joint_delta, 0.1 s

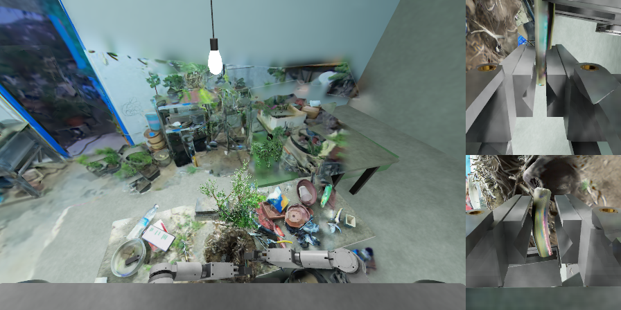R joints 74 -106 -82 -104 43 71 3, 299 -73 206, 19 72 -66, -4 -67 -74, 17. L joints 93 100 -34 -99 -2 49 -71, 253 -57 197, 13 -74 -66, -4 -67 74, 6. Torso joints 25. Base. Camera 105 0 962, 73 0 -68, 0 -100 0

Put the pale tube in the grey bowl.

R500500500500500500500484 L501500497499498502504495 B500500500
